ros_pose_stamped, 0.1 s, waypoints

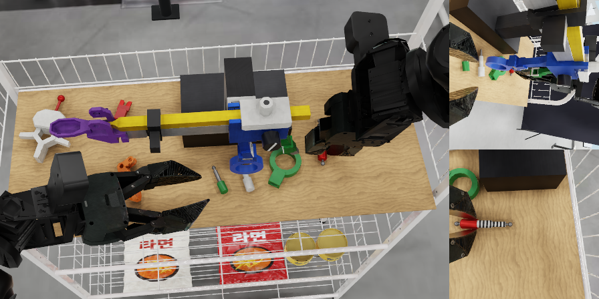R 579 -145 30, 15 13 -98, -7 -99 -14, 14. L 507 56 79, 24 -91 -34, -97 -26 0, 35. Camera 239 38 774, 43 -3 -90, -8 -100 0
right_pose: {position: {x: 0.5793, y: -0.1451, z: 0.0302}, orientation: {x: -0.994, y: 0.039, z: -0.075, w: 0.068}}
right_gripper: {position: 0.0139}
left_pose: {position: {x: 0.5066, y: 0.0559, z: 0.0791}, orientation: {x: 0.649, y: -0.497, z: 0.456, w: 0.351}}
left_gripper: {position: 0.0348}

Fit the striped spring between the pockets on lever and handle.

right_pose: {position: {x: 0.5787, y: -0.1449, z: 0.0298}, orientation: {x: -0.994, y: 0.044, z: -0.075, w: 0.069}}
right_gripper: {position: 0.0124}
left_pose: {position: {x: 0.5060, y: 0.0562, z: 0.0784}, orientation: {x: 0.650, y: -0.497, z: 0.458, w: 0.348}}
left_gripper: {position: 0.0362}
